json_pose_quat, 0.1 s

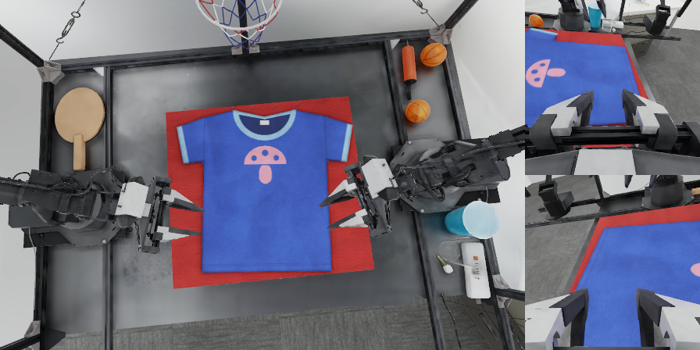R -92 -136 218, -25 86 -45, 96 16 -24, 42. L -79 143 219, -22 -89 -40, -97 17 15, 42. Camera -127 9 938, 18 -2 -98, -9 -100 0
{"right": {"position": [-0.092, -0.136, 0.218], "rotation": [0.458, -0.597, -0.607, -0.254], "gripper": 0.042}, "left": {"position": [-0.079, 0.143, 0.219], "rotation": [0.458, 0.568, -0.614, 0.302], "gripper": 0.042}}

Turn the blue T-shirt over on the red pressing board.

{"right": {"position": [-0.148, -0.134, 0.183], "rotation": [0.379, -0.623, -0.661, -0.174]}, "left": {"position": [-0.130, 0.138, 0.188], "rotation": [0.403, 0.586, -0.669, 0.217]}}
